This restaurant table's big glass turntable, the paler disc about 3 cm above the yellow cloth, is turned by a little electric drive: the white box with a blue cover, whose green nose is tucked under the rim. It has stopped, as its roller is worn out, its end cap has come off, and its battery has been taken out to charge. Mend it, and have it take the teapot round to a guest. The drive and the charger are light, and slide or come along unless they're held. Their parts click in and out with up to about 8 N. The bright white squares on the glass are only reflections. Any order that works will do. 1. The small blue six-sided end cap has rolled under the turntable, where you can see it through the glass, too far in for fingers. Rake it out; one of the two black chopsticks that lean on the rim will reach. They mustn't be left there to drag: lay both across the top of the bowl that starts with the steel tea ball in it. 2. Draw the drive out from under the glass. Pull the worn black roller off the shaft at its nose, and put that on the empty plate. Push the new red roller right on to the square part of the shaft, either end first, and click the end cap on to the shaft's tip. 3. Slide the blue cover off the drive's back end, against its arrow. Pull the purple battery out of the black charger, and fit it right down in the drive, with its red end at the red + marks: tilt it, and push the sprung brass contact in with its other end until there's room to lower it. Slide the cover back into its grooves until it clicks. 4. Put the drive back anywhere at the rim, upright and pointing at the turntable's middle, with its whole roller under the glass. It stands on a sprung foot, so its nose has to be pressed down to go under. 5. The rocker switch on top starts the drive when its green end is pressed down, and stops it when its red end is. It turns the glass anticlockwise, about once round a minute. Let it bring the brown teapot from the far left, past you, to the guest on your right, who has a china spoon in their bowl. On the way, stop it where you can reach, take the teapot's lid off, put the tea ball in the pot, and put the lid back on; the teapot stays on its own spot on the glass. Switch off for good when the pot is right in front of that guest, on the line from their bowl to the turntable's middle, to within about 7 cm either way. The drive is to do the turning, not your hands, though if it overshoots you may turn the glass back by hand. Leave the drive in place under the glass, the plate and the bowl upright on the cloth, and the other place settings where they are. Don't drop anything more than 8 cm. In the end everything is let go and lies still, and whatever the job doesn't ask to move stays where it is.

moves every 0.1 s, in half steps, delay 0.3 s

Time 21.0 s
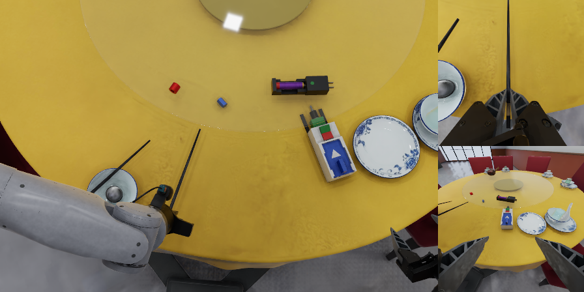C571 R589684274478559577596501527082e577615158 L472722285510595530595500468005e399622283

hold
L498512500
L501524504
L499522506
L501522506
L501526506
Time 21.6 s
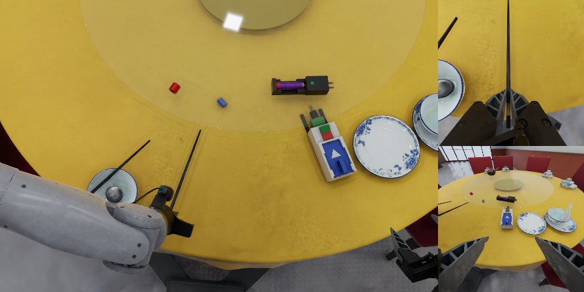C571 R589684274478559577596501527082e577615158 L472723285510595530595500468005e399623283

L501522504
L499522504
L501526508
L499522506
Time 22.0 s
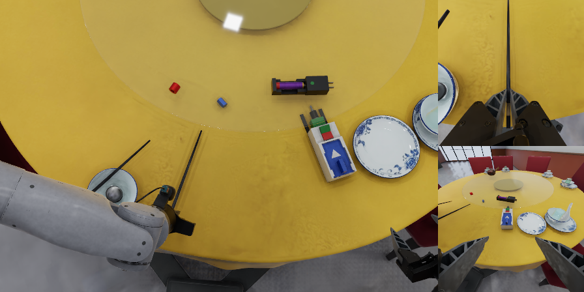C571 R589684274478559577596501527082e577615158 L472728286510595530595500468005e401625283

L504510514
L507504523
L510500527
L508498531
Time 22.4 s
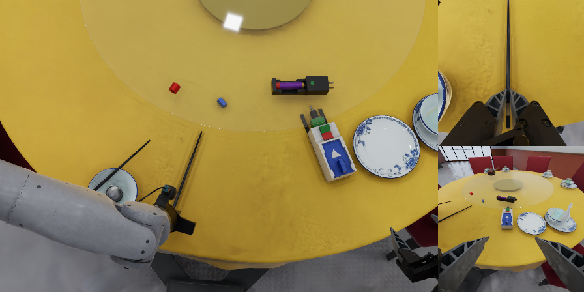C571 R589684274478559577596501527082e577615158 L473732287510595530595500468005e402627284

L511498533
L509498533
L510498531
L510498531
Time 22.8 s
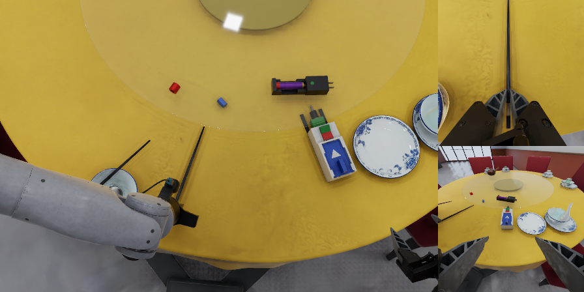C571 R589684274478559577596501527082e577615158 L474732291510595530595500468005e403626284

L510498531
L508498531
L509498533
L510498531
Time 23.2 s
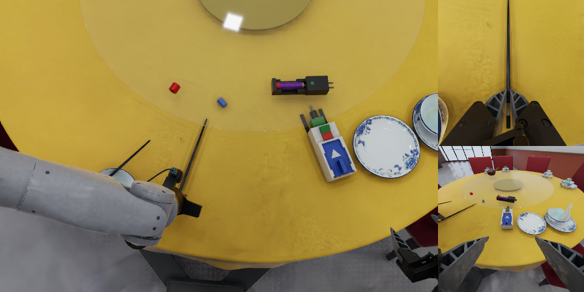C571 R589684274478559577596501527082e577615158 L476732296510595530595500468005e405626285

L510498531
L510498531
L508498531
L510498531
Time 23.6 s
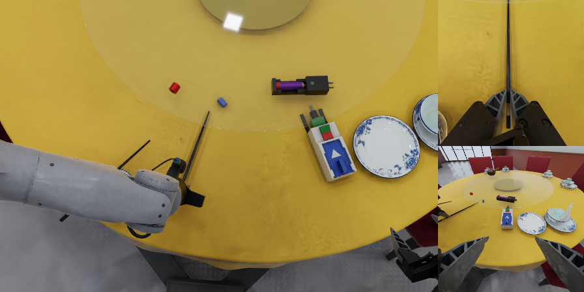C571 R589684274478559577596501527082e577615158 L477732301510595530595500468005e406625286

L511498533
L510498531
L508498531
L508498531
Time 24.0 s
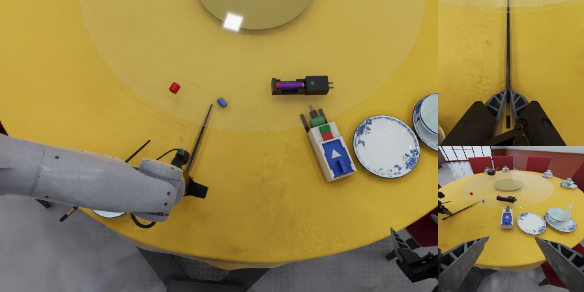C571 R589684274478559577596501527082e577615158 L479732306510595530595500468005e408625287

L508498531
L510498531
L510498531
L510496531
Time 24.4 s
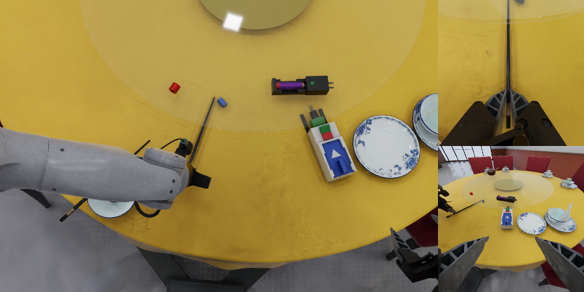C571 R589684274478559577596501527082e577615158 L481732312510595530595500468005e410625288

L514498516500508500495
L519498503500516500495
L518498498500520500495
L518500496500522500495
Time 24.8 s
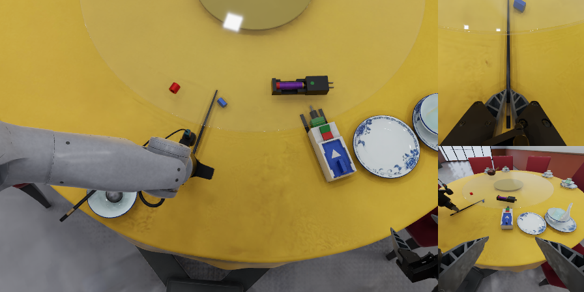C571 R589684274478559577596501527082e577615158 L483732316510595530594500467005e412625289

L518500496502520500495
L515500494502520500495
L515498490500522500495
L517498490500522500495
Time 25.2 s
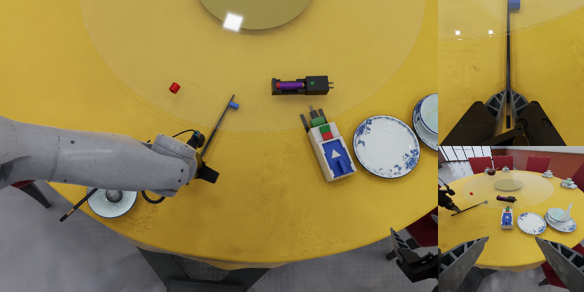C571 R589684274478559577596501527082e577615158 L487732315515595528589500454005e414624290

L517498490500520500495
L516500488500520502495
L516500488500520502495
L516500488500522500495
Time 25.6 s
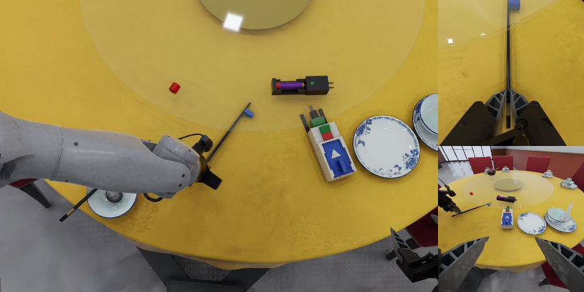C571 R589684274478559577596501527082e577615158 L490732313519595525581500441005e416623291

L512500488500522500495
L511500488500520500495
L512500486500520500495
L512500486500520502495
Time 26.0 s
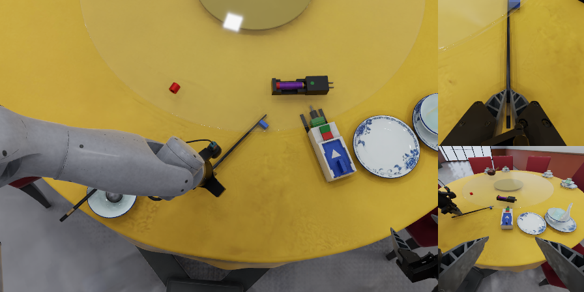C571 R589684274478559577596501527082e577615158 L494732310522595522571500430005e418622291

L512498484500520502495
L512498484500522500495
L510500483500522500495
L508500483500520500495
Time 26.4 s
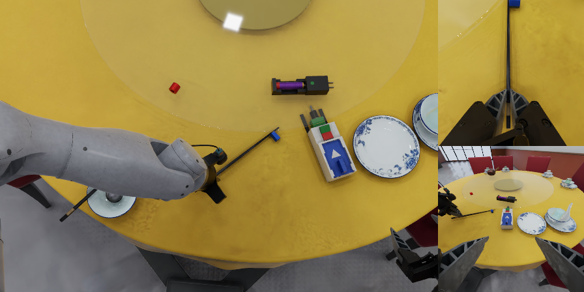C571 R589684274478559577596501527082e577615158 L496732307525595519560500420005e420620292

L503492494500508500495
L497484505500496500495
L497474506
L499468506
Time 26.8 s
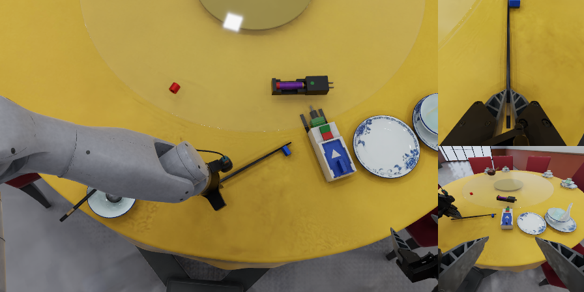C571 R589684274478559577596501527082e577615158 L498732303528595515549499413005e421619293

L501466504
L501468504
L501468504
L501468504
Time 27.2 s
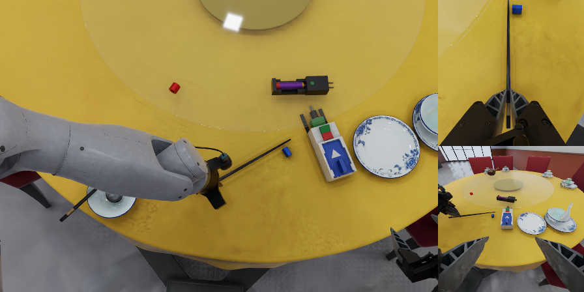C571 R589684274478559577596501527082e577615158 L498727304527595515551499414005e420616293

L501466504
L501466504
L501466504
L501480504
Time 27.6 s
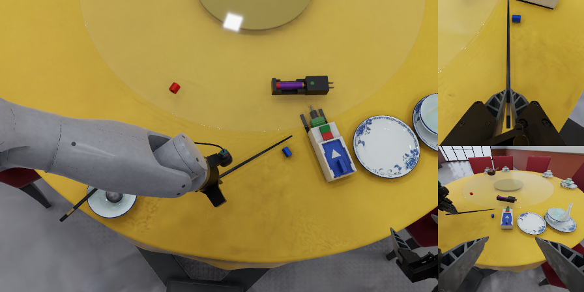C571 R589684274478559577596501527082e577615158 L498721304527595515551499414005e418612293

L501492504
hold
hold
hold
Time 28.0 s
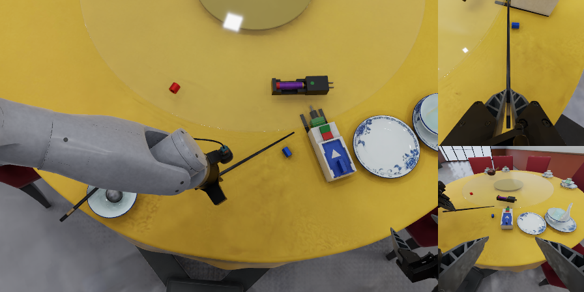C571 R589684274478559577596501527082e577615158 L498717304527595515551499414005e416610292

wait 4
L494500503e496500499
L477502505502498502495e481500495
L449504509e458500486
L422506509500496502495e434500475
L398508508500492502495e416500463
L385508500500492502495e404500451
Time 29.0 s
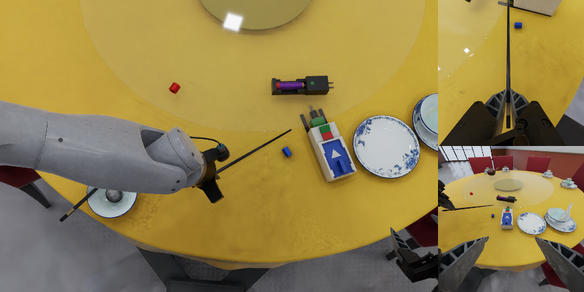C571 R589684274478559577596501527082e577615158 L495716305527595517551501414005e413610291

L375510487498490502495e398500435
L373508475498488500495e396500420
L374506463498488500495e398502405
L382502452498488498495e404502392
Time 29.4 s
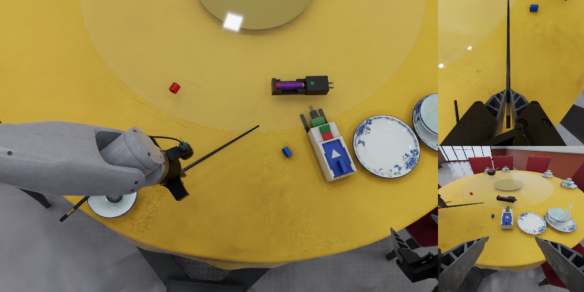C571 R589684274478559577596501527082e577615158 L475717307525595519554502416005e397609283

L395500442498486498495e415504383
L408498436498486498495e428504377
L424496432497486496495e442506375
L438496432497486494495e457506377
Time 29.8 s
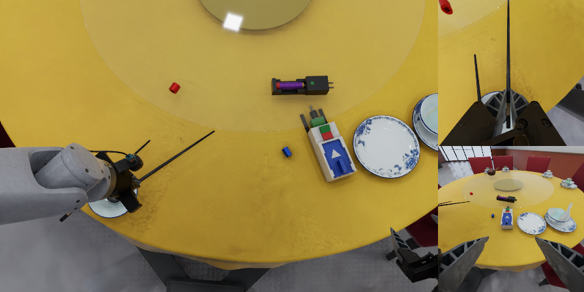C571 R589684274478559577596501527082e577615158 L451718300524595521560502420005e378610264

L455494438499488494495e470504387
L466494444499488496495e482504402
L475492453500490498495e491502419
L485494466500494498495e495504438
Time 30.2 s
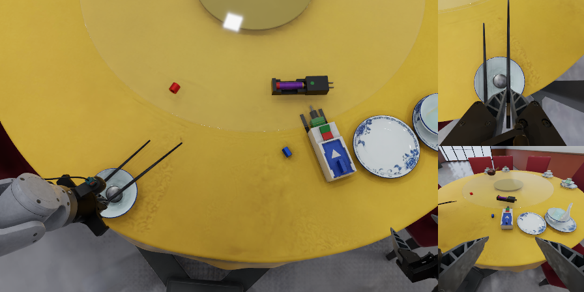C571 R589684274478559577596501527082e577615158 L437717289525594523566501425005e367611241

L498494482e499504464
L499498492e500502486
L501500496
L501500496
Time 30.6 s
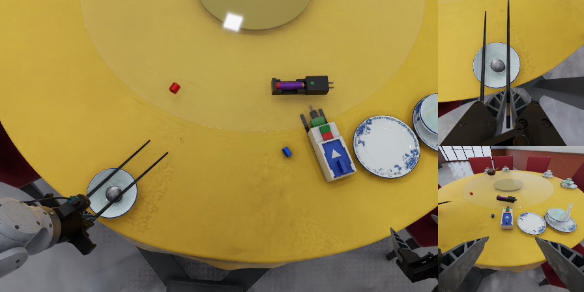C571 R589684274478559577596501527082e577615158 L432715281525594525570501428005e365611226

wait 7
L500518502500498498495e500500518
L500548502502498498495e503500548
L494558497e503500554
L495536491e502502530
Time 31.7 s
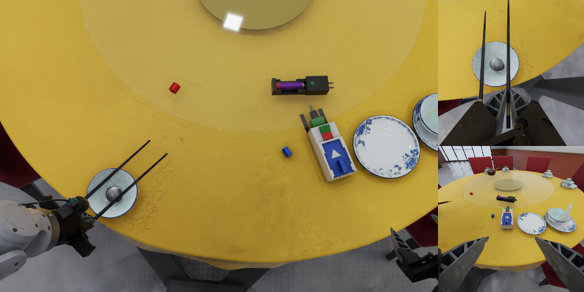C571 R589684274478559577596501527082e577615158 L433715280525593525570500429005e365612225

L496512499
hold
hold
hold
